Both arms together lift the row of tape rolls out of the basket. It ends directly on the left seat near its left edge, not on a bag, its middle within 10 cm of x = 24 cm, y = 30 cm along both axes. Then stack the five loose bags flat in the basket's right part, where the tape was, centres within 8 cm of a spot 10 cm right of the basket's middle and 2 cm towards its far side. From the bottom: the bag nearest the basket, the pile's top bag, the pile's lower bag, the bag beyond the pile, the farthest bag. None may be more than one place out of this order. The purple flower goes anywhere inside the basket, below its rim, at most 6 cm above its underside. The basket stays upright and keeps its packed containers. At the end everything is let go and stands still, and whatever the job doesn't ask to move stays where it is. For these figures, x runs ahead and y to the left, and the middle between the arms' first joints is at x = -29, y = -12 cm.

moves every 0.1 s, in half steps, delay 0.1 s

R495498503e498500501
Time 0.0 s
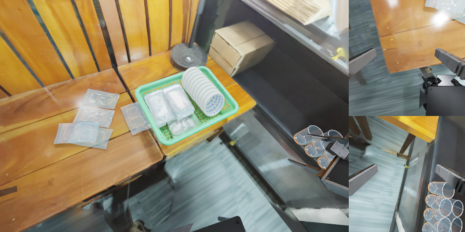C560 R609609287484583553565468569092e652603257 L413608254494596528596498527092e403596211

R482492514500500508500e490500506 L496502499
R466486526498500516500e486502507 L496502499
R450478541495500519500e478498515
R439474552494500523500e470496521
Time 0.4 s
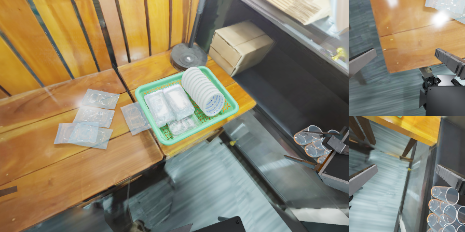C560 R604608291479584550567475570092e650604258 L413608254494596528596498527092e403596211

R430472563492502529500e464498520
R426472572490504530500e460496521
R422472579491504529500e455494523
R418478586489506528500e452492525
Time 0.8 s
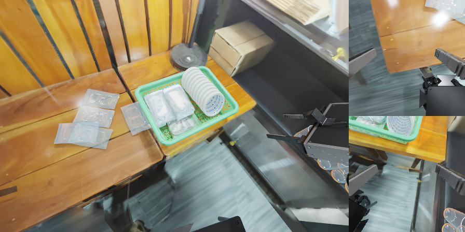C560 R589603305463581545572495569092e643603262 L413608254494596528596498527092e402596211

R416484592489508528500e451490522
R421492591488508524500e449488522
R421498591491508520500e447486521
R424506588492510516500e449484520
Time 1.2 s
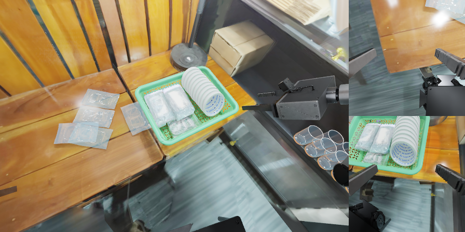C560 R572601325450577540575515564092e632601267 L413608254494596528596498527092e402596211

R428516580491510512500e452482519
R433524574492508508500e452482517
R440528563492508506500e457484514
R447528552495508503500e462484511
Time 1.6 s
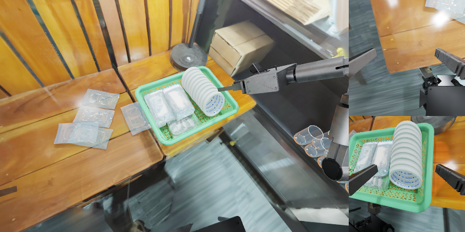C560 R558607342447576538578526557092e622598270 L413608254494596528596498527092e402596211

R456528544496506501500e467486508
R465522532e473488508
R476514523500502500500e481492503
R484506512e487494503
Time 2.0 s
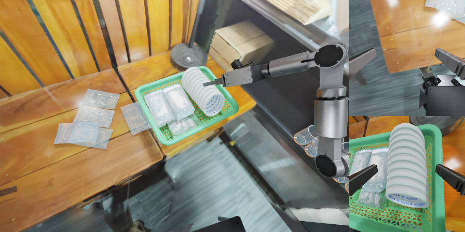C560 R549614351449577537580528552092e616595272 L413608254494596528596498527092e402596211

R490496506e495496503
R496494501
R498492501
R498492501
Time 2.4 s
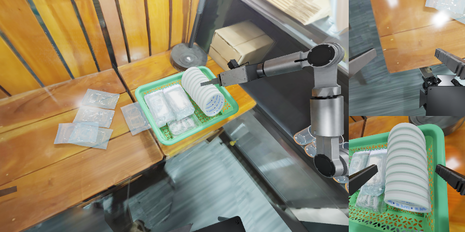C560 R548615351449577538581528552092e615595272 L413608254494596528596498527092e403596211

R498494501
R498494501
R498496499
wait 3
L505500503e502500501
L517502515501504496500e505500503
L529506532504510493500e511502507
L544508546504514491500e514502510
L559508559505516489500e519500515
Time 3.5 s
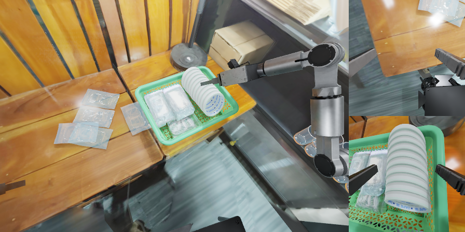C560 R548615351449577538581527552092e615595272 L419609260500595530598494521092e405596212

L573508570507520487500e522500518
L584508582510522486500e526500519
L593508588512522487500e530500520
L602506594514524485500e534500521
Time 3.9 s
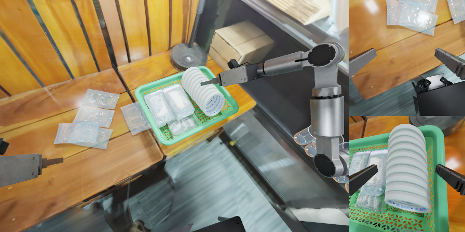C560 R548615351449577538581527552092e615595272 L434610275513593535599484506092e409596215

L609508596516526486500e536498522
L613506597518526486500e538498522
L617506598520526487500e542496523
L620504595521524489500e543496524
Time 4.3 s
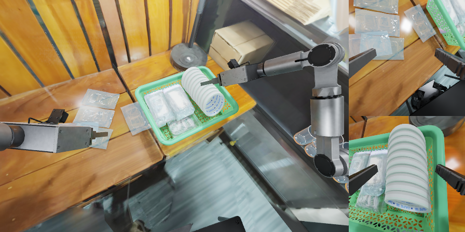C560 R548615351449577538581527552092e615595272 L458612296530586542595475484092e417595220

L619502591523522491500e544494522
L616502586525522492500e542492521
L615498581526522494500e543492519
L609500574528522497500e543490519
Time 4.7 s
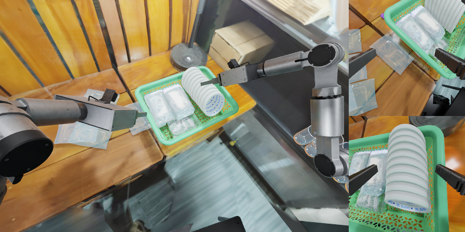C560 R548615351449577538581527552092e615595272 L484613316543575550589474463092e426594225

L605498566528520497500e541490517
L598496559527518499500e542488515
L590494552527516501500e540488514
L582494544525514500500e536488513
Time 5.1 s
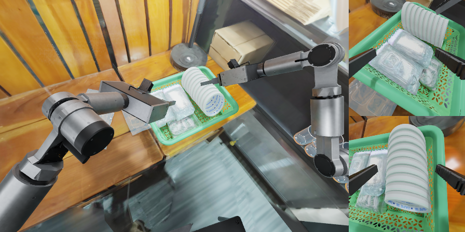C560 R548615351449577538581527552092e615595272 L506612330552563558582483445092e435592229

L573492536522514502500e532488510
L562490531522512502500e529490509
L552492524518508501500e523492506
L541494517514508502500e519492505
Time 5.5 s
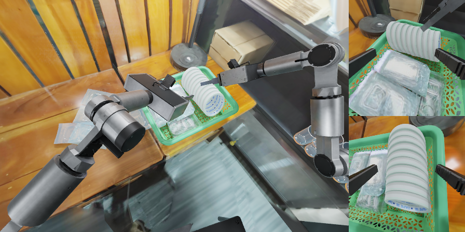C560 R548615351449577538581527552092e615595272 L521611337557554562576494436092e442589231

L530494512512506503500e514494504
L517496506506502502500e508498502
L506498502e502500501
hold
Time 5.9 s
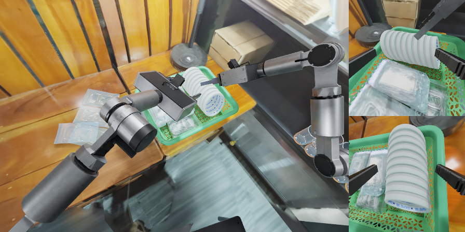C560 R548615351449577538581527552092e615595272 L526610339558550564574500433092e445588232

hold
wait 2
R499504502 L500510500500500500460
R498506501 L500520500500500500460
R496506501 L502524501500500500460
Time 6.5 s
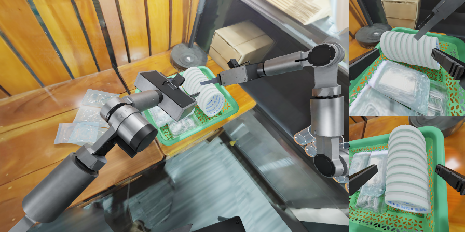C560 R548614352449577538581527552092e615595272 L526610340558550564574500433075e445588231

R496508501 L502526501500500500460
R498508501 L502524501502502501460
R498508501 L502524501502502501460
R496510501e485504494 L502524501500500500471
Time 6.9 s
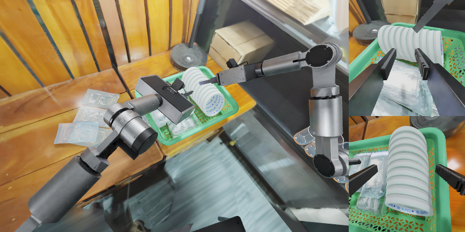C560 R547615352448577538580528553092e614595272 L526615340558549564574501432023e445590230

R496510501e483506494 L502524499500500500484
R496508499 L502522499
R496508501 L502524501
R498514501 L507520504
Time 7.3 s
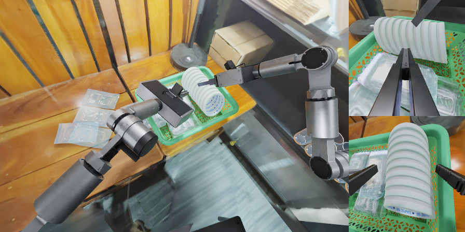C560 R546617352449577538580528553092e612596271 L527621340559549564574501432000e446591230

R499520498 L511516505
R497522497 L511514505
R496522499 L511514507
R498516499 L511512507
